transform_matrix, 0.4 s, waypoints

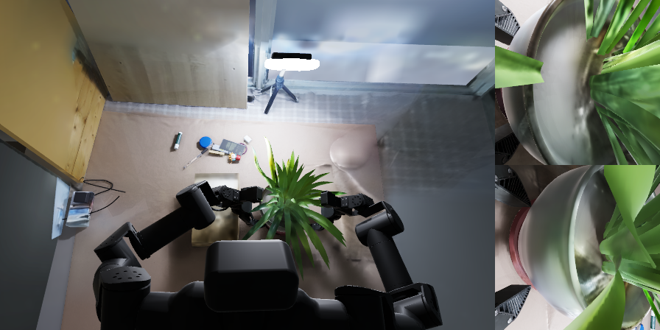R 355 -182 36, -1 73 -68, 100 0 -1, 98. L 351 -69 37, 0 -73 -69, -100 0 0, 97. Camera 44 -1 1245, 37 1 -93, 6 -100 1
right matrix: 0.007 1.000 -0.008 0.355 0.684 0.001 0.729 -0.182 0.729 -0.011 -0.684 0.036; gripper: 0.098
left matrix: 0.000 -1.000 0.004 0.351 -0.686 -0.002 -0.728 -0.069 0.728 -0.003 -0.686 0.037; gripper: 0.097

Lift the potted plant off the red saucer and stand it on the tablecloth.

right matrix: 0.000 1.000 0.003 0.355 0.686 -0.002 0.728 -0.167 0.728 0.002 -0.686 0.055; gripper: 0.097
left matrix: 0.006 -1.000 0.003 0.350 -0.683 -0.006 -0.730 -0.083 0.730 0.002 -0.683 0.054
